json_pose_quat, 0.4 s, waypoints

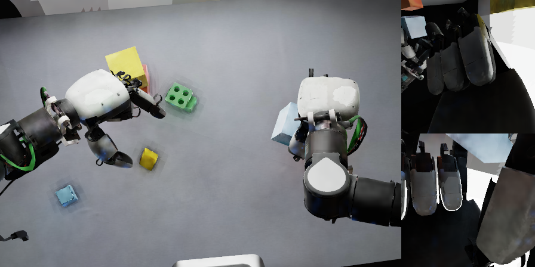R 382 -189 132, 18 39 -90, -90 43 1, 55, tips 38 114 70, 42 33 77, 26 76 4, 40 74 -8, 53 73 -26. L 403 99 124, -56 -75 -35, 78 -62 10, 82, tips 32 -129 73, 33 -21 78, 20 -73 12, 33 -72 -2, 47 -71 -15. Camera 162 22 974, 26 -3 -96, -11 -99 0
{"right": {"position": [0.382, -0.189, 0.132], "rotation": [0.185, -0.520, 0.825, 0.122], "gripper": 0.055, "thumb": [0.038, 0.114, 0.070], "index": [0.042, 0.033, 0.077], "middle": [0.026, 0.076, 0.004], "ring": [0.040, 0.074, -0.008], "little": [0.053, 0.073, -0.026]}, "left": {"position": [0.403, 0.099, 0.124], "rotation": [0.283, 0.751, 0.333, -0.495], "gripper": 0.082, "thumb": [0.032, -0.129, 0.073], "index": [0.033, -0.021, 0.078], "middle": [0.020, -0.073, 0.012], "ring": [0.033, -0.072, -0.002], "little": [0.047, -0.071, -0.015]}}

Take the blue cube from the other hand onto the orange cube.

{"right": {"position": [0.388, -0.245, 0.129], "rotation": [0.114, -0.517, 0.845, 0.071], "gripper": 0.038}, "left": {"position": [0.387, 0.132, 0.111], "rotation": [0.238, 0.807, 0.309, -0.443], "gripper": 0.073, "thumb": [0.032, -0.126, 0.073], "index": [0.033, -0.023, 0.078]}}
